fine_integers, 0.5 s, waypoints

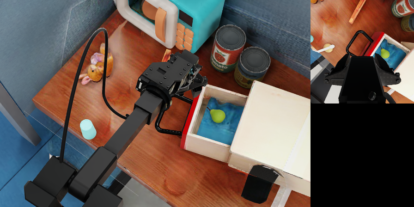R 327 53 185, 16 9 -98, 78 -62 8, 47. Camera 28 -131 915, 32 26 -91, 63 -77 0
32666,5346,18514,-28034,-13740,-2935,4692

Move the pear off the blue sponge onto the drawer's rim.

34495,2396,18181,-25962,-19191,-2518,4599
